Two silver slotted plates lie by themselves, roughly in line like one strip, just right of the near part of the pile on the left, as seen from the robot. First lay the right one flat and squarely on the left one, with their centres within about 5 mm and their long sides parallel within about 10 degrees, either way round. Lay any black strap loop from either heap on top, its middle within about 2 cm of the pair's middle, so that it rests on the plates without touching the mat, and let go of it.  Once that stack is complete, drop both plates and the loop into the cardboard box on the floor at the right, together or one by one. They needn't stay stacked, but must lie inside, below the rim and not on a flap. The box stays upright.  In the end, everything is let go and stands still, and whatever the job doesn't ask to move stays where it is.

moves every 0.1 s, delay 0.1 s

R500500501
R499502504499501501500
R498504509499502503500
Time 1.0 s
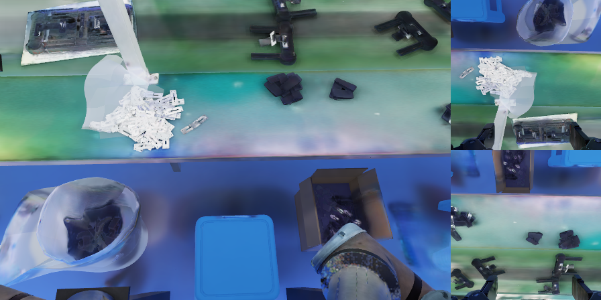C565 R599579327500586550400502496088 L410583320499589546400501495088

R496507515497504505500
R494511522496505507500
R490514529495507509500
R486519536494508510500
R481524543493510511500
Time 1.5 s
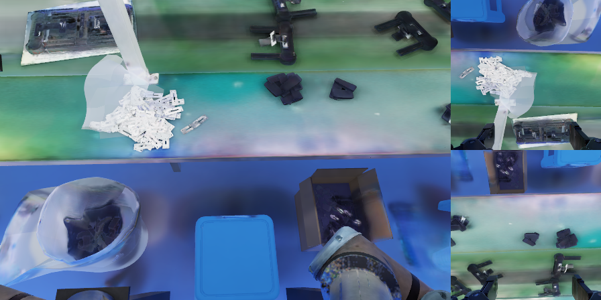C565 R598581331497588547400496500088 L410583320499589546400501495088

R475530548491511512500
R467536553490513512500
R459542557489514512500
R449549560488515511500
R440555561487516511500
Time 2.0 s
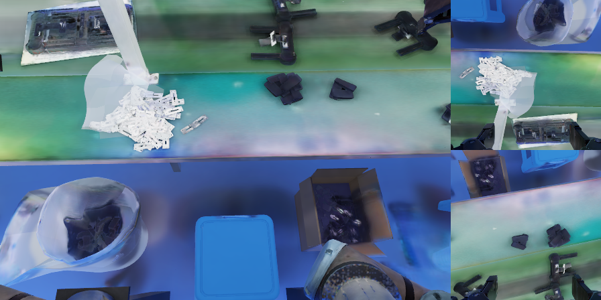C565 R589591346491591539402484513088 L410583320499589546400501495088

R430562561486517510500
R420569558485518508500
R410575554485518507500
R428559539489514504500
R422563534489514503500
